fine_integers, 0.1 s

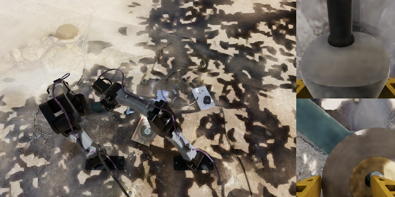R 310 214 97, 26 29 -92, 75 -66 0, 50. L 306 389 31, 3 -20 -98, 98 18 -1, 62. Camera -104 -17 926, 47 2 -88, 0 -100 -2
30989,21376,9700,-26714,-12095,-5396,4979,30598,38950,3139,19119,22840,-2070,6168

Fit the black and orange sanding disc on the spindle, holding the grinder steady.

31097,21323,9980,-26713,-12015,-5528,3722,30542,38800,2948,19135,22886,-2235,5252
